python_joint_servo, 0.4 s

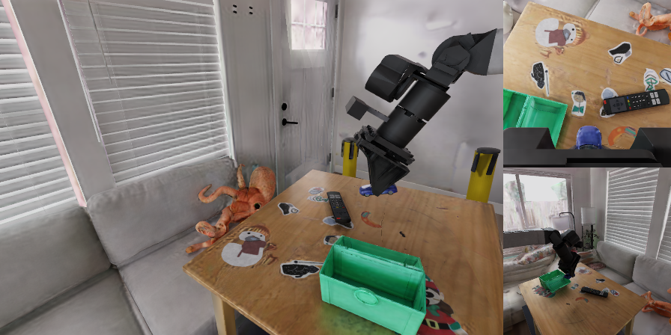R joints 3 129 128 -59 -14 -22, 514 53 127, 45 27 -85, 48 -87 -1, 29. Camera 355 521 358, 71 -61 -36, -67 -74 -8
arm.servo_j([0.056, 2.257, 2.226, -1.034, -0.241, -0.383])
arm.gripper.move(0.029)

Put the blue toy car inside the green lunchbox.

arm.servo_j([0.206, 2.235, 2.258, -1.126, -0.098, -0.170])
arm.gripper.move(0.018)
